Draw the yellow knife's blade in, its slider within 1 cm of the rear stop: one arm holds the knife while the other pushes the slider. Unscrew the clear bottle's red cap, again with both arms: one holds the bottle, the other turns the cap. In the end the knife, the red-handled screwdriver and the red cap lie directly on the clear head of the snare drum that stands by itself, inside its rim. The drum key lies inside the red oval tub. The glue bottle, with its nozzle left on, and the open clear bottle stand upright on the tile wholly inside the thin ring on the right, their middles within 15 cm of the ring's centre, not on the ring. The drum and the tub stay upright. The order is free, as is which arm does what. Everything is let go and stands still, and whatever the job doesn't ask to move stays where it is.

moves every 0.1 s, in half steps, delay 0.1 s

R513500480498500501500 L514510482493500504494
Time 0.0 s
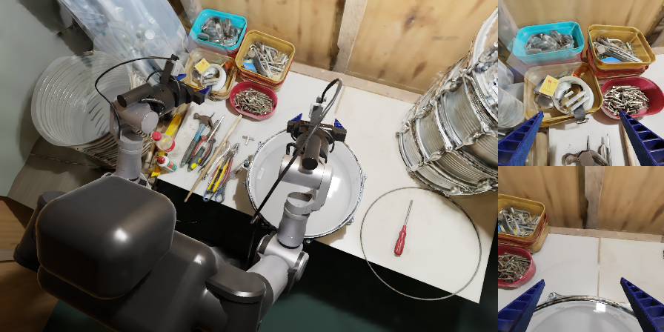C574 R526717344519556580597499477103e496710238 L426718384544556570585499448103e372711287

R525500461495502503500 L527520464488500508494
R550500429490504503494e557492452 L556532437481502512484e512492516
R559498411487502502494e567488438 L569544417473502518487e517486525
R574500392487504500491 L577550407470502521479
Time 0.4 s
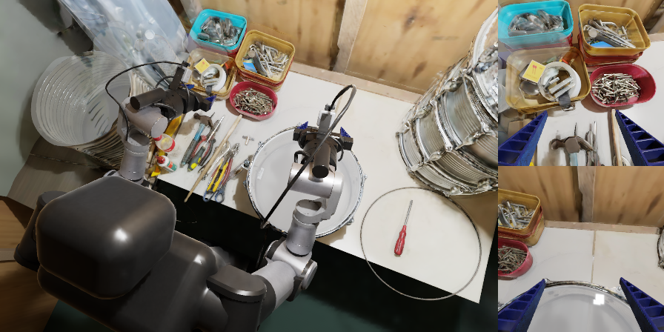C574 R530717336518559578597501477101e500709234 L431722376540565565586498449092e374710288

R573500390486504503494 L582552404468502520485
R580504387486506503492 L582562404466504521477e561476524
R580506387487506504495 L577570411467502523484e556470528
R580514387485506505492e543470421 L564588431468502525478
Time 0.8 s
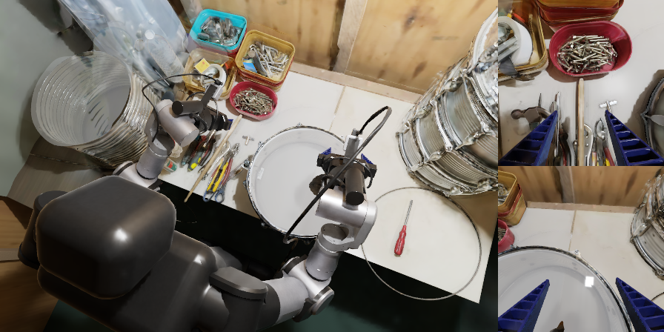C574 R546718312518568571597501475089e511706219 L449736355528585544586499449061e387706292

R581518389484504503494e543464416 L561598443467502523485
R582524391486504503492 L539586465473500518485
R580526391487506504494 L526568480479500512492e528464531
R581530393485506505492 L511538495488500508500e502472535
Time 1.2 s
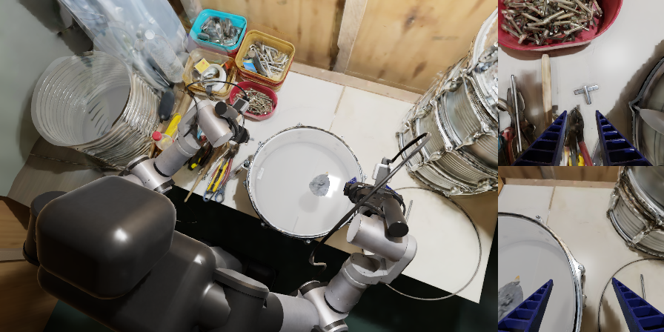C574 R562722290517576563596501473080e518699205 L460753344516596525586499448038e398701295

R581532393484506503494e525456438 L497512504
R579536394485506505492e525452441 L499500503
R580540391485506505495
R571556400483506506491 Le483488524
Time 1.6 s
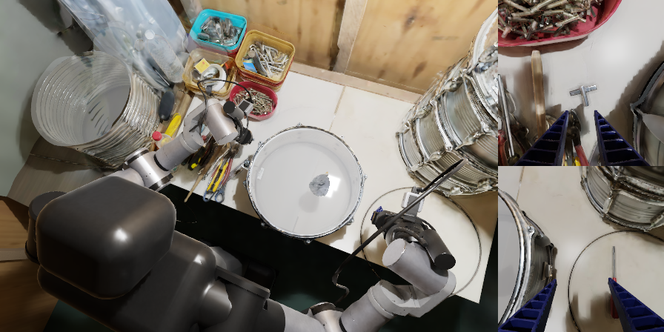C574 R576727271517582555596500471071e522693195 L460756344513597522586500448036e398698298

R564572408483506506494 Le478484528
R546592426485506505492 L496498506
R531606440485506505495
R515590462487504506494
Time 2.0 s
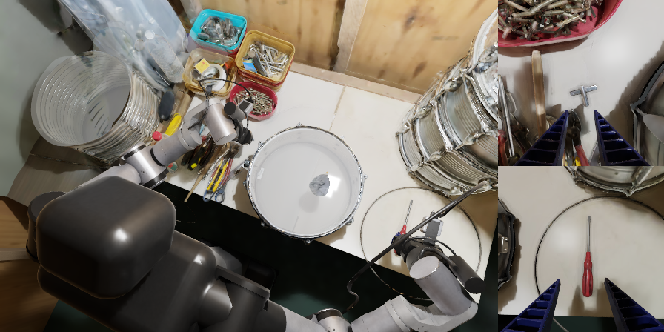C574 R590741253516588545595499468061e524689192 L460756344513597522586500448036e396696302

R506568477491502504500 Le485484523
R503534492 Le485486523
R498514496 L495500504
hold
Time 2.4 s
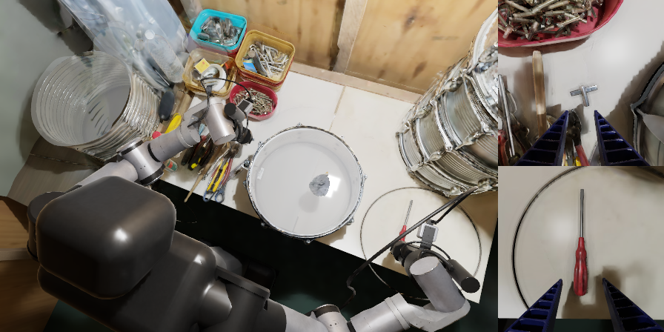C574 R592755247514591539594500466055e525690195 L460756344513597522586500448036e394694305

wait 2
R500518509487504506491 L502520495496492491494
R502534517474510511491 L504540489492486484494
R503538523479506508493 L498544492491488487494
R502540517489502505500 L501538497494492492500e482502504
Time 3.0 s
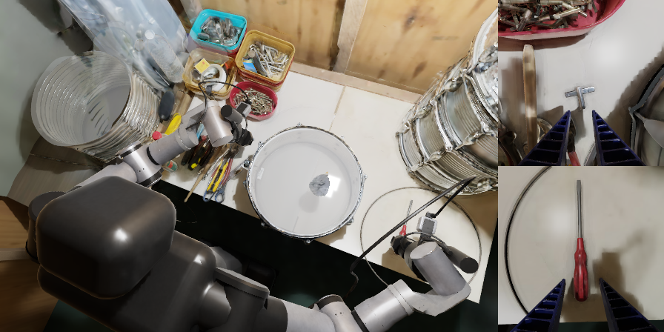C574 R592760249512595529593500462047e528689201 L461761343519596520588493453030e392696303

R503542510 L504534503e492492511
R504540512 L502532508
R501526506500500500460 L504516503500500500472
R498510501500500500460 L502504499500500500472
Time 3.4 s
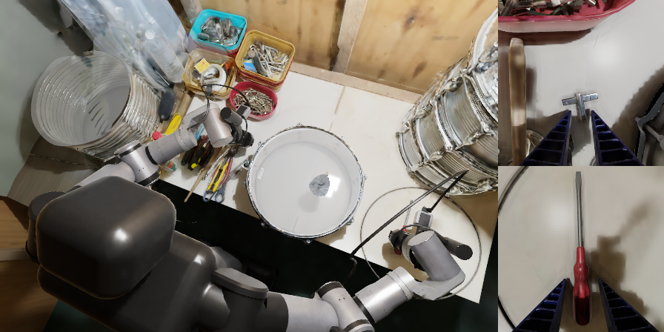C574 R593767252511596526592500462045e529689208 L462767344521596519589489456028e391696304

R500502500500500500470 L502500499500502500485
R500502500500500500479 L500500500500502500491
R499502498500500500479 L500500500500500500491
R499502498500500500479 L500500500500500500491
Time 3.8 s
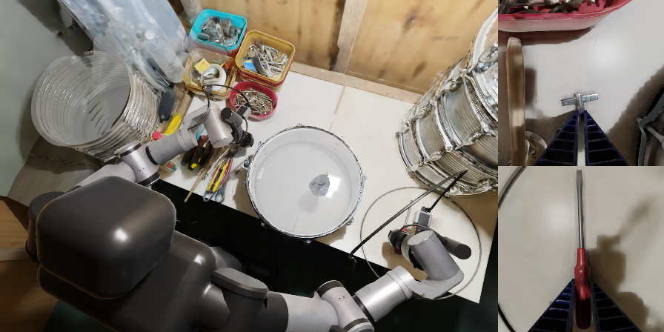C574 R593768252511596526592500462022e529689208 L462768343520596518589490455009e391696304

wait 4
R495476503498496501490 L504478507504502498491
R491452504498492501490 L507456514508504498491
R495408512501486497490 L513424531515508495491
R490382512501482497490 L517402543521512492491
R490364516501480497490 L517412574524514490491e483464537
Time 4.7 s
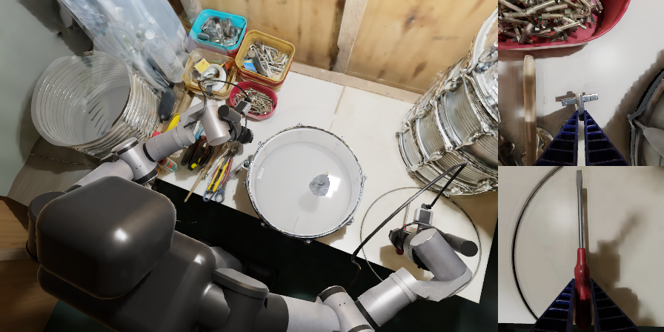C574 R590756253508596526595501469022e531686205 L463758347523594524587491451009e389694306

R486362516501478497490 L515430599526514489491e487460537
R468368529501476497490 L506466615523512493491
R449378541501474497490e527442487 L505490618521512492491
R425410561502472499490e521452492 L499512598517508494491
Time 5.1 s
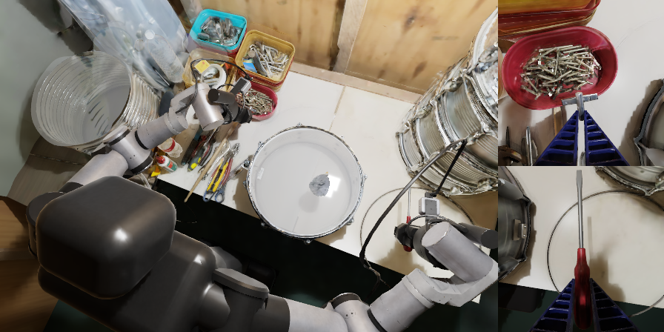C574 R584729258504596528599501484022e535679203 L466746367533587537580495440009e387688312

R407442566496472497490 L499524574513506494491
R390474576497474499490 L502536546511506495491
R389488583501474497490 L503542530509504496491
R387500582500476500490e511488530 L503550514508504498491
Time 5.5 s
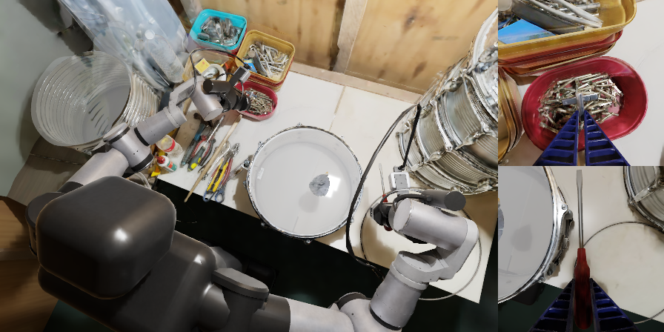C574 R568719270500596527600500500022e537674204 L466750381539581543576498436009e389686313

R387498582500476500490e516476537 L499552507506504499491
R409508565499478498490 L498532501
R423520556499480498490 L497514499
R452534535500488500490e504494518
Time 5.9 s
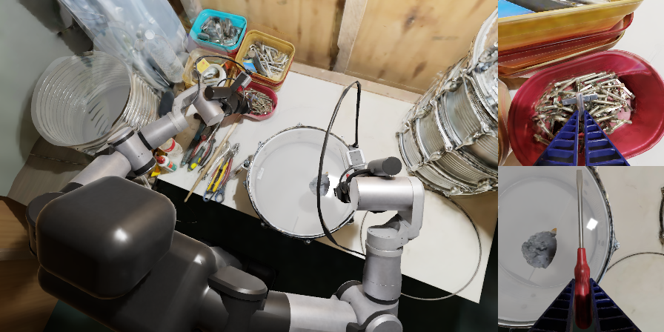C574 R544720287495596527599500517022e539673212 L467758383541579546574500433009e390688311

R472540520e505486497
R492548502
R496550500
R497530499
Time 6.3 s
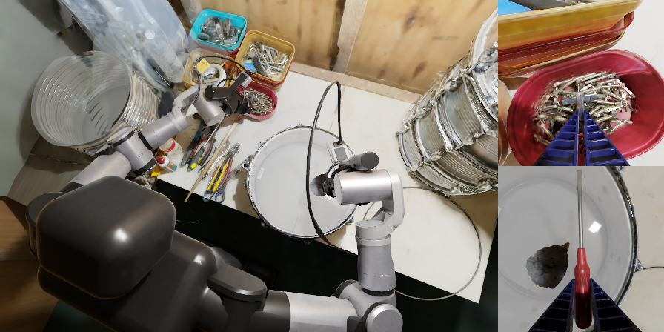C574 R539728292494596528598500520022e539673214 L467759383541579546574500433009e390688311

R499510498e505490496
Re505486497
R504498498
hold
